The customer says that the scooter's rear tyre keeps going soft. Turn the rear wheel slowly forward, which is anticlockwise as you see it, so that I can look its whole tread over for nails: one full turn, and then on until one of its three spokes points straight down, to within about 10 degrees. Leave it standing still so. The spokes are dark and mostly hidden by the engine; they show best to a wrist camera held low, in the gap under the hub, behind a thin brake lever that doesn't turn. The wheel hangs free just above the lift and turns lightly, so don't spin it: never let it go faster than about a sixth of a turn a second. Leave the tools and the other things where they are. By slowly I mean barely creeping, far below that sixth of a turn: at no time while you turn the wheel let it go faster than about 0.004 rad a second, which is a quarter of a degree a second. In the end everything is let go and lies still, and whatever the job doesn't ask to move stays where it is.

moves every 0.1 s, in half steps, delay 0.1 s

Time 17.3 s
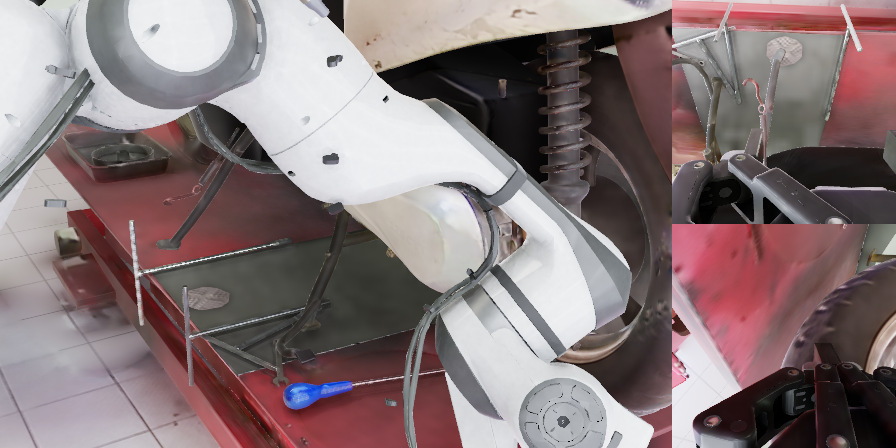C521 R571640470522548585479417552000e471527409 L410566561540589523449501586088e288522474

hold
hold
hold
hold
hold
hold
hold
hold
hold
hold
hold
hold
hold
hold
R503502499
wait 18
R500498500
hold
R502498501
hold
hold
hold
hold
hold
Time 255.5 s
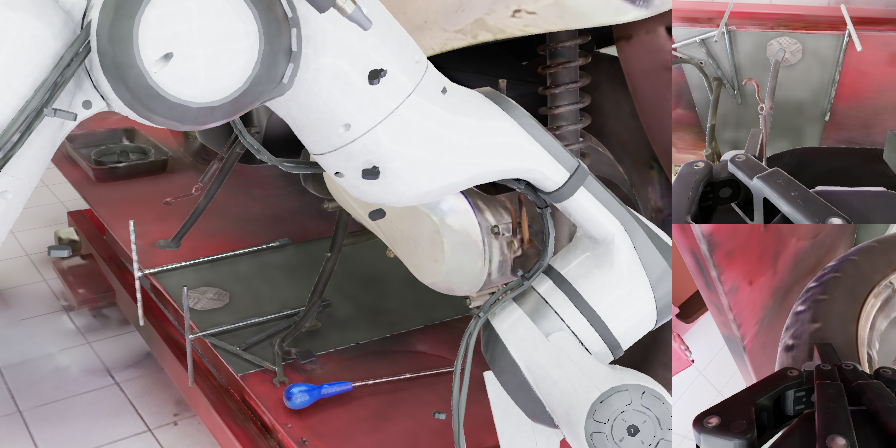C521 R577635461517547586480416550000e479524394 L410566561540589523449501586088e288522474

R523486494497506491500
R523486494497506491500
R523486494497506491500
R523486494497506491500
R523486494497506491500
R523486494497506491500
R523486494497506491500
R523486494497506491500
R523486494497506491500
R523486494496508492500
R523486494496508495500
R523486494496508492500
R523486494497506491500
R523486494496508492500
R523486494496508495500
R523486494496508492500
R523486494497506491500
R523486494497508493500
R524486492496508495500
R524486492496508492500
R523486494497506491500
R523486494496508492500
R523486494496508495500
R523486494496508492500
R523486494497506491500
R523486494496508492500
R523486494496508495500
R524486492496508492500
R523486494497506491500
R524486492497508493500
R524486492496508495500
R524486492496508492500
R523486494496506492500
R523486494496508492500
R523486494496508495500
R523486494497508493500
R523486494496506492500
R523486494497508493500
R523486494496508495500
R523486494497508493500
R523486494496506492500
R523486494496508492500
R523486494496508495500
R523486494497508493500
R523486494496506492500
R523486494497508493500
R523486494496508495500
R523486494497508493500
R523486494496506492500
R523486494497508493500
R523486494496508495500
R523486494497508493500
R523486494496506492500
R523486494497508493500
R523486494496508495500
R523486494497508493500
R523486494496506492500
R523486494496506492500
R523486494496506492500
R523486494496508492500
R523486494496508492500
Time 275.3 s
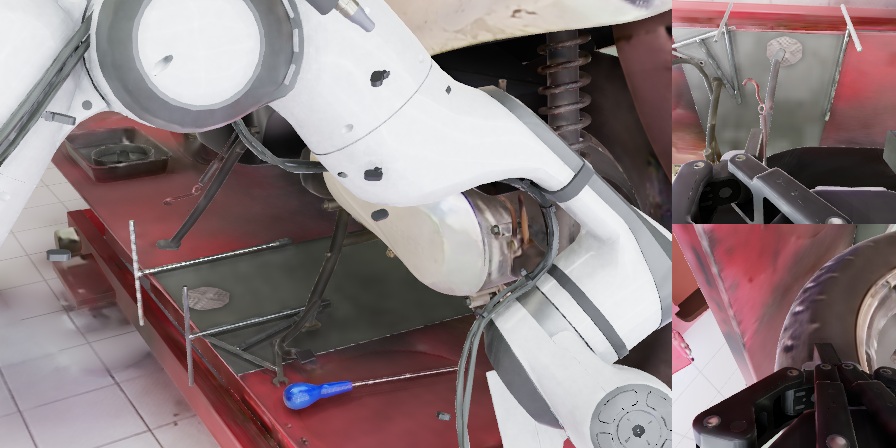C521 R577634460517547586480416550000e479523393 L410566561540589523449501586088e288522474

R523486494497508493500
R523484494496508492500
R523484494496508492500
R524486492496508495500
R524486492497508493500
R523486494496508492500
R523486494497508493500
R523486494496508495500
R523486494497508493500
R523486494496508492500
R523484494497508493500
R524484492496508495500
R524484492497508493500
R523486494496508492500
R523486494497508493500
R523486494496508495500
R523486494497508493500
R523486494496508492500
R523486494497508493500
R523486494496508495500
R523486494497508493500
R523486494496508492500
R523486494497508493500
R523486494496508495500
R523486494497508493500
R523486494496508492500
R523486494496508492500
R523486494496508495500
R523484494496508492500
R523484494496508492500
R524486492496508492500
R524486492496508495500
R523484494497508493500
R523484494496508492500
R523486494497508493500
R523486494496508495500
R523484494497508493500
R523484494496508492500
R523484494497508493500
R524484492496508495500
R524484492497508493500
R523486494496508492500
R523486494496508492500
R523486494496508492500
R523486494496508492500
R523486494496508492500
R523486494496508492500
R523486494496508492500
R523486494496508492500
R523486494496508492500
R523486494496508492500
R523486494496508492500
R523486494496508492500
R523486494496508492500
R523486494496508492500
R523486494497508493500
R523486494496508495500
R523486494497508493500
R523486494496508492500
R523486494497508493500
R523486494496508495500
R523486494497508493500
R523486494496508492500
R523486494497508493500
R523486494496508495500
R523486494497508493500
R523486494496508492500
R523486494496508492500
R523486494496508495500
R523486494496508492500
R523486494496508492500
R523486494496508492500
R524484492496508495500
R524484492496508492500
R523484494496508492500
R523486494497508493500
R523486494496508495500
R523486494497508493500
R523486494496508492500
R523486494497508493500
R523486494496508495500
R523486494497508493500
R523486494496508492500
R523486494497508493500
R523486494496508495500
R523486494497508493500
R523486494496508492500
R523486494496508492500
R523486494496508495500
R523486494496508492500
R523486494496508492500
R523486494496508492500
R523484494496508495500
R523484494496508492500
R523484494496508492500
R523486494497508493500
R523486494496508495500
R523486494497508493500
R523484494496508492500
R523484494497508493500
R524486492496508495500
R523484494497508493500
R523484494496508492500
R523486494496508492500
R523486494496508492500
R523486494496508492500
R523486494496508492500
R523486494496508492500
R523486494496508492500
R523486494496508492500
R523486494496508492500
R523486494496508492500
R523486494496508492500
R523486494496508492500
R523486494496508492500
R523486494496508492500
R523486494497508493500
R523486494496508495500
R523484494497508493500
R523484494496508492500
R523484494497508493500
R524484492496508495500
R523484494497508493500
R523484494496508492500
R523486494497508493500
R523486494496508495500
R523486494497508493500
R523486494496508492500
R523486494497508493500
R523484494496508495500
R523484494497508493500
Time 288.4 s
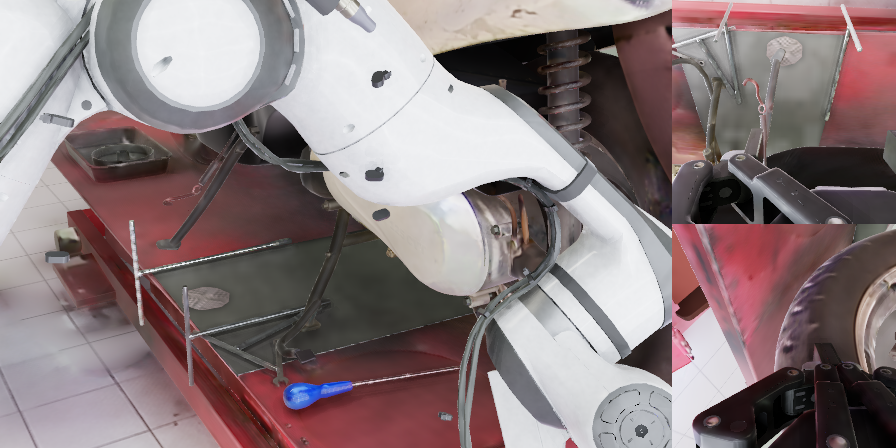C521 R578634459517547586480416550000e480523392 L410566561540589523449501586088e288522474

R523486494496508492500
R523486494497508493500
R523484494496508495500
R523484494497508493500
R523486494496508492500
R523486494497508493500
R523486494496508495500
R523486494497508493500
R523484494496508492500
R523484494496508492500
R523486494496508495500
R523484494497508493500
R523484494496508492500
R523484494497508493500
R523484494496508495500
R523484494497508493500
R523484494496508492500
R523486494497508493500
R523484494496508495500
R523484494497508493500
R523484494496508492500
R523486494497508493500
R523484494496508495500
R523484494497508493500
R523484494496508492500
R523486494497508493500
R523486494496508495500
R523484494497508493500
R523484494496508492500
R523484494496508492500
R523484494496508495500
R523484494497508493500
R523484494496508492500
R523486494496508492500
R523486494496508492500
R523486494496508492500
R523486494496508492500
R523486494496508492500
R523486494496508492500
R523486494496508492500
R523486494496508492500
R523484494496508492500
R523486494496508492500
R523486494496508492500
R523486494496508492500
R523486494496508492500
R523486494497508493500
R523484494496508495500
R523484494497508493500
R523484494496508492500
R523484494497508493500
R523486494496508495500
R523484494497508493500
R523484494496508492500
R523484494497508493500
R523484494496508495500
R523484494497508493500
R523484494496508492500
R523484494496508495500
R523484494496508495500
R523484494496508495500
R523486494496508492500
R523486494496508495500
R523486494496508495500
R523486494496508495500
R523486494496508492500
R523486494496508495500
R523486494496508495500
R523486494496508495500
R523486494496508492500
R523486494496508495500
R523486494496508495500
R523486494496508495500
R523486494496508492500
R523486494496508495500
R523486494496510495500
R523486494496508495500
R523486494496508492500
R523486494496508495500
R523486494496510495500
R523486494496508495500
R523486494496508492500
R523486494496508495500
R523486494496508495500
R523486494496508495500
R523486494496508492500
R523486494496508495500
R523486494496508495500
R523486494496508495500
R523486494496508492500
R523486494496508495500
R523486494496508495500
R523486494496508495500
R523486494496508492500
R523486494496508492500
R523486494496508492500
R523486494496508492500
R523486494496508492500
R523486494496508492500
R523486494496508492500
R523486494496508492500
R523486494496508492500
R523486494496508492500
R523486494496508492500
R523486494496508492500
R523486494496508492500
R523486494496508492500
R523486494496508495500
R523486494496510495500
R523486494496508495500
R523486494496508492500
R523486494496508495500
R523486494496510495500
R523486494496508495500
R523486494496508492500
R523486494496508495500
R523486494496508495500
R523486494496508495500
R523486494496508492500
R523486494496508495500
R523486494496508495500
R523486494496508495500
R523486494496508492500
R523486494496508495500
R523486494496510495500
R523486494496508495500
R523486494496508492500
R523486494496508495500
R523486494496508495500
R523486494496508495500
R523486494496508492500
R523486494496508495500
R523486494496508495500
R523486494496508495500
R523486494496508492500
R523486494496508495500
R523486494496510495500
R523486494496508495500
R523486494496508492500
R523486494496508495500
R523486494496508495500
R523486494496508495500
R523486494496508492500
R523486494496508495500
R523486494496510495500
R523486494496508495500
R523486494496508492500
R523486494496508495500
R523486494496508495500
R523486494496508495500
R523486494496508492500
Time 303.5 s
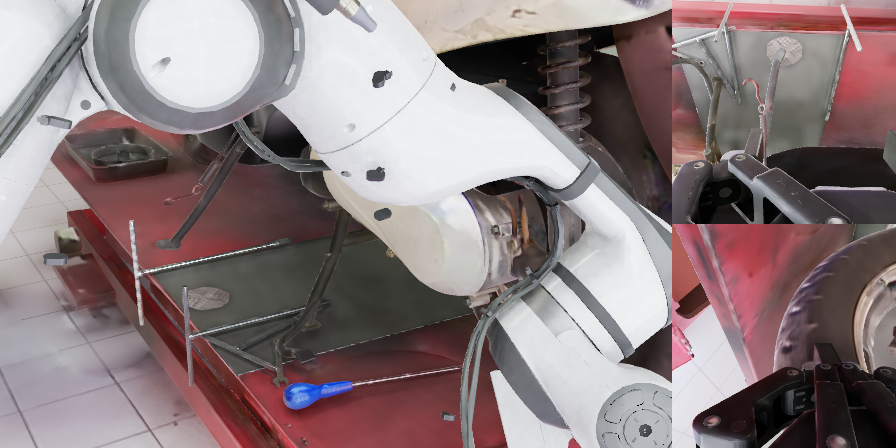C521 R578633458517547587479416550000e480523391 L410566561540589523449501586088e288522474

R523486494496508495500
R523486494496508495500
R523486494496508495500
R523486494496508492500
R523486494496508492500
R523486494496508492500
R523486494496508492500
R523486494496508492500
R523486494496508492500
R523486494496508492500
R523486494496508492500
R523486494496508492500
R523486494496508492500
R523486494496508492500
R523486494496508492500
R523486494496508492500
R523486494496508492500
R523486494496508495500
R523486494496510495500
R523486494496508495500
R523486494496508492500
R523486494496508495500
R523486494496508495500
R523486494496508495500
R523486494496508492500
R523486494496508495500
R523486494496510495500
R523486494496508495500
R523486494496508492500
R523486494496508495500
R523486494496508495500
R523486494496508495500
R523486494496508492500
R523486494496508495500
R523486494496508495500
R523486494496508495500
R523486494496508492500
R523486494496508495500
R523486494496510495500
R523486494496508495500
R523486494496508492500
R523486494496508495500
R523486494496508495500
R523486494496508495500
R523486494496508492500
R523486494496508495500
R523486494496508495500
R523486494496508495500
R523486494496508492500
R523486494496508495500
R523486494496510495500
R523486494496508495500
R523486494496508492500
R523486494496508495500
R523486494496510495500
R523486494496508495500
R523486494496508492500
R523486494496508495500
R523484494496508495500
R523484494496508495500
R523486494496508492500
R523486494496508495500
R523486494496510495500
R523486494496508495500
R523486494496508492500
R523486494496508492500
R523486494496508492500
R523486494496508492500
R523486494496508492500
R523486494496508492500
R523486494496508492500
R523486494496508492500
R523486494496508492500
R523486494496508492500
R523486494496508492500
R523486494496508492500
R523486494496508492500
R523486494496508492500
R523486494496508495500
R523486494496510495500
R523486494496508495500
R523486494496508492500
R523486494496508495500
R523486494496510495500
R523486494496508495500
R523486494496508492500
R523486494496508495500
R523486494496508495500
R523486494496508495500
R523486494496508492500
R523486494496508495500
R523486494496510495500
R523486494496508495500
R523486494496508492500
R523486494496508495500
R523486494496508495500
R523486494496508495500
R523486494496508492500
R523486494496508495500
R523486494496508495500
R523486494496508495500
R523486494496508492500
R523486494496508495500
R523486494496510495500
R523486494496508495500
R523486494496508492500
R523486494496508495500
R523486494496508495500
R523486494496508495500
R523486494496508492500
R523486494496508495500
R523486494496510495500
R523486494496508495500
R523486494496508492500
R523486494495508494500
R523486494496508495500
R523486494496508495500
R523486494496508492500
R523486494496508495500
R523486494496510495500
R523486494496508495500
R523486494496508492500
R523484494496508495500
R523484494496510495500
R523484494496508495500
R523486494496508492500
R523486494496508492500
R523486494496508492500
R523486494496508492500
R523486494496508492500
R523486494496508492500
R523486494496508492500
R523486494496508492500
R523486494496508492500
R523486494496508492500
R523486494496508492500
R523486494496508492500
R523486494496508492500
R523486494496508492500
R523486494496508495500
R523486494496510495500
R523486494496508495500
R523484494496508492500
R523486494496508495500
R523486494496510495500
R523486494496508495500
R523484494496508492500
R523484494496508495500
R523484494496510495500
R523486494496508495500
R523486494496508492500
R523486494496508495500
R523486494496510495500
R523486494496508495500
R523486494496508492500
R523486494496508495500
R523484494496510495500
R523484494496508495500
R523484494496508492500
R523484494496508495500
R523486494496510495500
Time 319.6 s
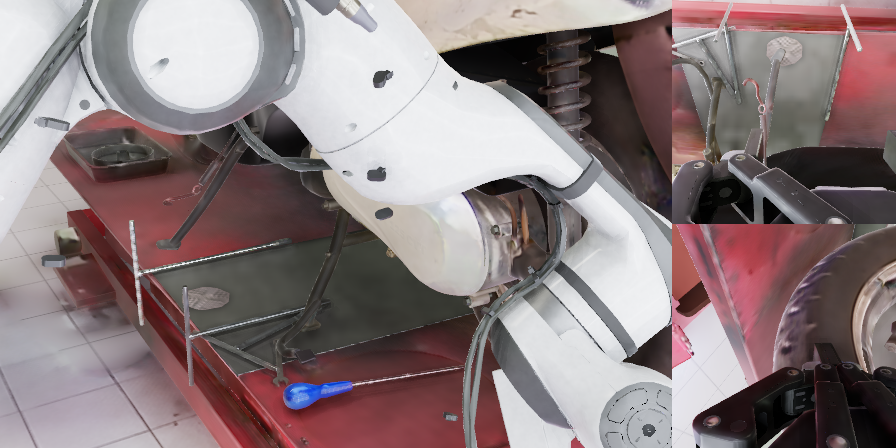C521 R579632458517547586479416550000e480522390 L410566561540589523449501586088e288522474

R523486494496508495500
R523486494496508492500
R523486494496508495500
R523486494496510495500
R523486494496508495500
R523486494496508492500
R523486494496508495500
R523486494495510497500
R523486494496508495500
R523484494496508492500
R523484494496508495500
R523484494496508495500
R523484494496508495500
R523486494496508492500
R523486494496508495500
R522486496498510496500
R523486494496508495500
R523486494496508492500
R523486494496508495500
R523486494496510495500
R523486494496508495500
R523486494496508492500
R523486494496508495500
R523486494496510495500
R523486494496508495500
R523486494496508492500
R523486494496508492500
R523486494496508492500
R523486494496508492500
R523486494496508492500
R523486494496508492500
R523486494496508492500
R523486494496508492500
R523486494496508492500
R523486494496508492500
R523486494496508492500
R523486494496508492500
R523486494496508492500
R523486494496508492500
R523486494496508495500
R523486494496510495500
R523486494496508495500
R523486494496508492500
R523486494496508495500
R523486494496510495500
R523486494496508495500
R523486494496508492500
R523486494496508495500
R523486494496508495500
R523486494496508495500
R523484494496508492500
R523486494496508495500
R523486494496510495500
R523486494496508495500
R523484494496508492500
R523484494496508495500
R523486494496510495500
R523486494496508495500
R523486494496508492500
R523486494496508495500
R523486494496510495500
R523486494496508495500
R523486494496508492500
R523486494496508495500
R523484494496510495500
R523484494496508495500
R523484494496508492500
R523484494496508495500
R523486494496510495500
R523486494496508495500
R523486494496508492500
R523486494496508495500
R523486494496510495500
R523486494496508495500
R523486494496508492500
R523486494496508495500
R523486494496510495500
R523486494496508495500
R523484494496508492500
R523484494496508495500
R523486494496510495500
R523486494496508495500
R523484494496508492500
R523486494496508495500
R523486494496510495500
R523486494496508495500
R523484494496508492500
R523484494496508492500
R523484494496508492500
R523486494496508492500
R523486494496508492500
R523486494496508492500
R523486494496508492500
R523486494496508492500
R523486494496508492500
R523486494496508492500
R523486494496508492500
R523486494496508492500
R523486494496508492500
R523486494496508492500
R523486494496508495500
R523486494498510496500
R523484494496508495500
R523484494496508492500
R523484494496508495500
R523486494498510496500
R523486494496508495500
R523486494496508492500
R523486494496508495500
R523486494496510495500
R523484494496508495500
R523484494496508492500
R523484494496508495500
R523486494498510496500
R523486494496508495500
R523486494496508492500
R523486494496508495500
R523486494495510497500
R523486494496508495500
R523486494496508492500
R523486494496508495500
R523484494496508495500
R523484494496508495500
R523486494496508492500
R523486494496508495500
R523486494498508496500
R523486494496508495500
R523486494496508492500
R523486494496508495500
R523486494496508495500
R523486494496508495500
R523486494496508492500
R523486494496508495500
R523486494496508495500
R523486494496508495500
R523486494496508492500
R523486494496508495500
R523486494496508495500
R523484494496508495500
R523484494496508492500
R523484494496508495500
R523486494498508496500
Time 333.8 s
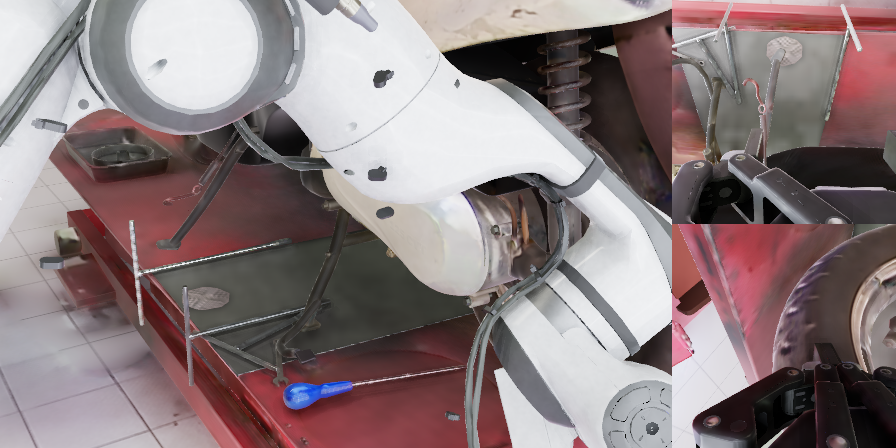C521 R579632457517547586479416550000e480522389 L410566561540589523449501586088e288522474

R523486494496508495500
R523486494496508492500
R523486494496508495500
R523486494498508496500
R523486494496508495500
R523486494496508492500
R523486494496508492500
R523486494496508492500
R523486494496508492500
R523486494496508492500
R523486494496508492500
R523486494496508492500
R523486494496508492500
R523486494496508492500
R523486494496508492500
R523486494496508492500
R523486494496508492500
R523486494496508492500
R523486494496508492500
R523486494496508495500
R523486494496508495500
R523484494496508495500
R523484494496508492500
R523486494496508495500
R523486494496508495500
R523486494496508495500
R523486494496508492500
R523486494496508495500
R523486494498508496500
R523484494496508495500
R523484494496508492500
R523484494496508495500
R523486494496508495500
R523486494496508495500
R523486494496508492500
R522486496496508495500
R522486496498510496500
R523486494496508495500
R523486494496508492500
R523486494496508495500
R523486494496508495500
R523486494496508495500
R523486494496508492500
R523484494496508495500
R523484494496508495500
R523484494496508495500
R523486494496508492500
R522486496496508495500
R522486496497510498500
R522486496496508495500
R522486496496508492500
R522486496496508495500
R522486496496508495500
R522486496496508495500
R523486494496508492500
R522486496496508495500
R522486496496508495500
R523486494496508495500
R523486494496508492500
R523486494496508495500
R523486494496508495500
R523486494496508495500
R523486494496508492500
R523486494496508495500
R523486494496508495500
R523486494496508495500
R523486494496508492500
R522486496496508492500
R522486496496508492500
R523486494496508492500
R523486494496508492500
R522486496496508492500
R522486496496508492500
R522486496496508492500
R522486496496508492500
R522486496496508492500
R522486496496508492500
R522486496496508492500
R522486496496508492500
R522486496496508492500
R523486494496508495500
R522486496496508495500
R523486494496508495500
R523486494496508492500
R523486494496508495500
R523486494496508495500
R523486494496508495500
R523486494496508492500
R523486494496508495500
R523486494496508495500
R523486494496508495500
R523486494496508492500
R523486494496508495500
R523486494496508495500
R523486494496508495500
R523486494496508492500
R523486494496508495500
R523486494496508495500
R523486494496508495500
R523484494496508492500
R523486494496508495500
R523486494496508495500
R523486494496508495500
R522486496496508492500
R522486496496508495500
R523486494496508495500
R523486494496508495500
R523486494496508492500
R523486494496508495500
R523486494496508495500
R523486494496508495500
R523486494496508492500
